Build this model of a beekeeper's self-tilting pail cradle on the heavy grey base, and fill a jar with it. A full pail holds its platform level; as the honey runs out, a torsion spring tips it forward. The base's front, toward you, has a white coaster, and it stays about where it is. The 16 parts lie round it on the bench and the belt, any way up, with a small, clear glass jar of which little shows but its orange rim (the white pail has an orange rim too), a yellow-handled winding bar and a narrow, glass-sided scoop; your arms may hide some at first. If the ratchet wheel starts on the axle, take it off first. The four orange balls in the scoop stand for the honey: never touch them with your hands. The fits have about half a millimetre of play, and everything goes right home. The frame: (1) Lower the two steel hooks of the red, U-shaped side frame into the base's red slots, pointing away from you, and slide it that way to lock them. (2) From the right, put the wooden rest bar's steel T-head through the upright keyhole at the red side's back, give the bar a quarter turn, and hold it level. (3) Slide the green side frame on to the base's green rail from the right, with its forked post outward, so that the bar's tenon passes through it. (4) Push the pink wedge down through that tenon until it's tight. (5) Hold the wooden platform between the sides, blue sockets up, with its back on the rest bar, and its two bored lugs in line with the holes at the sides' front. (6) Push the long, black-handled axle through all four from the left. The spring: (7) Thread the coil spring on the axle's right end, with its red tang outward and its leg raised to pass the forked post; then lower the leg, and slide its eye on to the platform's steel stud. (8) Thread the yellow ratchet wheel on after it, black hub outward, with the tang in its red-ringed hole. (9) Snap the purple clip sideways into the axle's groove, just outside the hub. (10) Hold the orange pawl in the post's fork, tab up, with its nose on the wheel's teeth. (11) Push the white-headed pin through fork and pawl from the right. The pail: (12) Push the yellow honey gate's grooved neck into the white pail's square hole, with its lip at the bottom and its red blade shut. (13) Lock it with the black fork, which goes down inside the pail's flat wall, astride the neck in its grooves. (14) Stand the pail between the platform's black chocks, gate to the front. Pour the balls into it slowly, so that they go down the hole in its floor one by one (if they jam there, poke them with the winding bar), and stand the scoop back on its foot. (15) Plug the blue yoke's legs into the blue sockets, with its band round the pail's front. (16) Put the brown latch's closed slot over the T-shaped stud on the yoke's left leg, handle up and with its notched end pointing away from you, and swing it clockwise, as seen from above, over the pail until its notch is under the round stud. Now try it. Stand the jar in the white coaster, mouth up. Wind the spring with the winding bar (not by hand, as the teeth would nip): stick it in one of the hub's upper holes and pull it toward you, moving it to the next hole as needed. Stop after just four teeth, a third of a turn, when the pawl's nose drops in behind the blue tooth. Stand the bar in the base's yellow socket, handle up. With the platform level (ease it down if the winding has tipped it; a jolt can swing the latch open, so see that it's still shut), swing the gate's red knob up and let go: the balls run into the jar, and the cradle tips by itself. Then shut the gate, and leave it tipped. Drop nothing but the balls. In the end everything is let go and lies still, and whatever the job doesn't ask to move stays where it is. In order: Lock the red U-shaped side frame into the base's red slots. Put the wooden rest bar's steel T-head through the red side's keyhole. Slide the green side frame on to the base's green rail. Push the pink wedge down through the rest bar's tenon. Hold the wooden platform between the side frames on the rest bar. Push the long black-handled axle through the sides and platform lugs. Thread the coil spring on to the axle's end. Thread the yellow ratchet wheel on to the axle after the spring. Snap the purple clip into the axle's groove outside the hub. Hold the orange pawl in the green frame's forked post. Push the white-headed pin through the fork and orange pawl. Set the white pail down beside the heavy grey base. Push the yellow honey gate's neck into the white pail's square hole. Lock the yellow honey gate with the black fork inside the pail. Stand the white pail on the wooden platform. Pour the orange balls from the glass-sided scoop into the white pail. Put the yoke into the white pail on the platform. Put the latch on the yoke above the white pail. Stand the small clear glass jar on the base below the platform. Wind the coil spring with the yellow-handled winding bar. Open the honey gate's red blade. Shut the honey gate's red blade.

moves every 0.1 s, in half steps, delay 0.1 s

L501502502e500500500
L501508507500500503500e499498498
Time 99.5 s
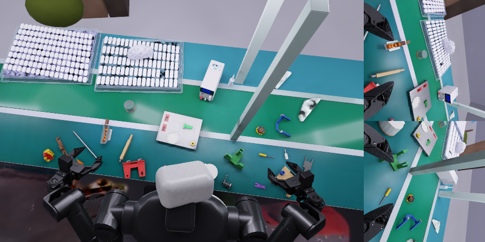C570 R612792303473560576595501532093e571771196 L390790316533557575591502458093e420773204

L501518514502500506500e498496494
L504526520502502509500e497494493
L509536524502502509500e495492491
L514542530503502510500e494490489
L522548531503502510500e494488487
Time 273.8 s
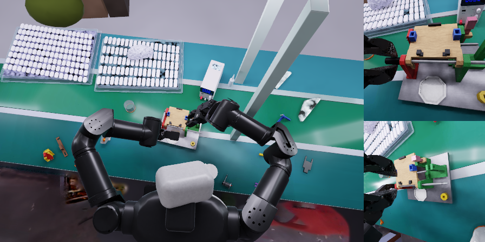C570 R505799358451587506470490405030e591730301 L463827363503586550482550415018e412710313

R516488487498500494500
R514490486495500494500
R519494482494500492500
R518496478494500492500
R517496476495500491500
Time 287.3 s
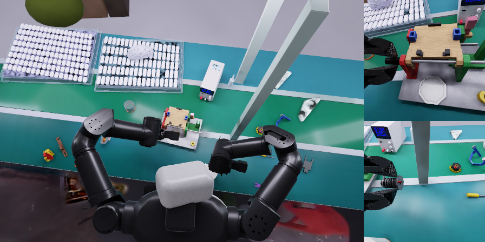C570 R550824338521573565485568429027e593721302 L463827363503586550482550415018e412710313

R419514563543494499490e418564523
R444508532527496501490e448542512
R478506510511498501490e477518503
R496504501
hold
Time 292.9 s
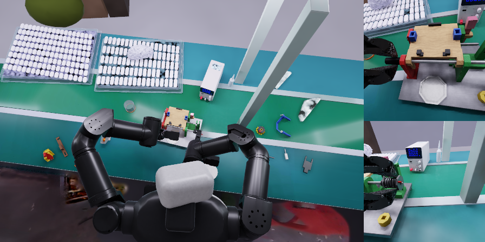C570 R522825351518557580488582444027e566735308 L463827363503586550482550415018e412710313

R491500502
R491500502e499512496
R491500502e501514494
R491500502
R496500501
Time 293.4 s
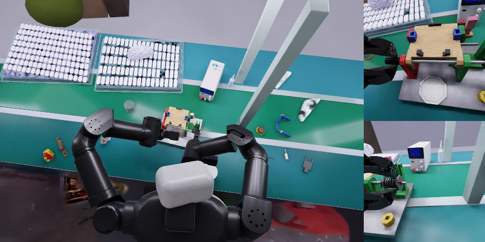C570 R520825352517557580488582444027e565736308 L463827363503586550482550415018e412710313

hold
hold
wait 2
R500500500485498504490
R500502500469498507490
R501498502465500508490
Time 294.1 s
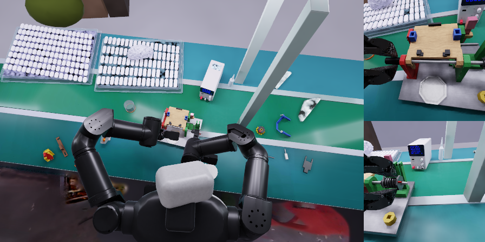C570 R519826352516563576487578438027e566734309 L463827363503586550482550415018e412710313

R501498502466502509490
R501500502466502509490
R503500500465502508490
R503500500465502508490e513472503
R504500502465500508490e513472503
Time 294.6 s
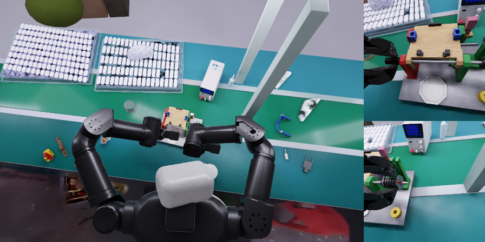C570 R519826352510586550482551416027e570723311 L463827363503586550482550415018e412710313

R504500502465502508490
R504500502465502508490
R506500501465502508490
R506500501467500506490
R503500503481500502490
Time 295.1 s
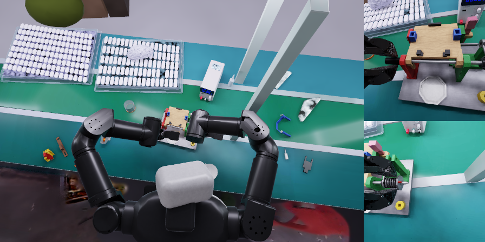C570 R518826351504597522478522405027e570716312 L463827363503586550482550415018e412710313

R498500504
R494502502
R497502503
R495500504
R493500503
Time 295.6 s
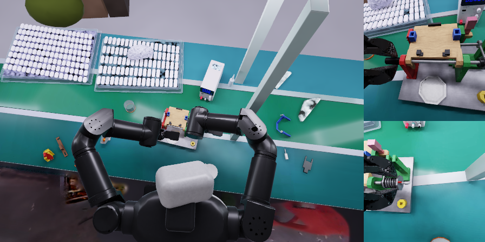C570 R517826352503599517478517404027e568714312 L463827363503586550482550415018e412710313

R493502503
R495502504
R495500504
R493500503
R491502505
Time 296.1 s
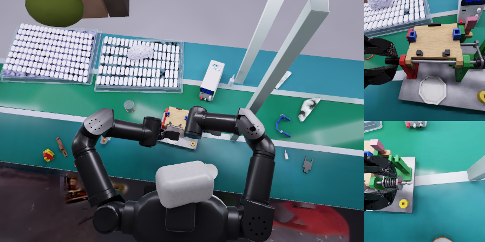C570 R516826352503599517478517404027e566715313 L463827363503586550482550415018e412710313

R493502503
R497500503e504510499
Re506508498
hold
hold
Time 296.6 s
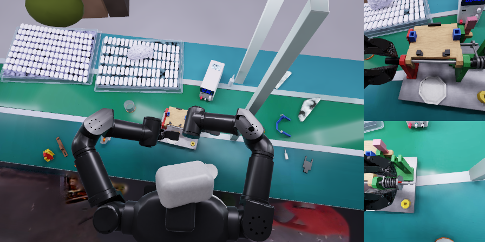C570 R514826352503598517479517404027e565716313 L463827363503586550482550415018e412710313

hold
R498502501
R497500503
R493500503
R491500505
R491500502
R491500502
R491500502
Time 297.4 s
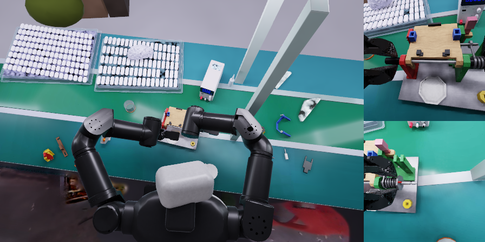C570 R513826353503599517478517404027e564716313 L463827363503586550482550415018e412710313

R491500502
R494500502
R494500502
R494500502
R494500502
R494500502
R494500502
R494500502
R494500502
R494500502
R494500502
R494500502
R494500502
R494500502
R494500502500498500514
R494500502500498500509
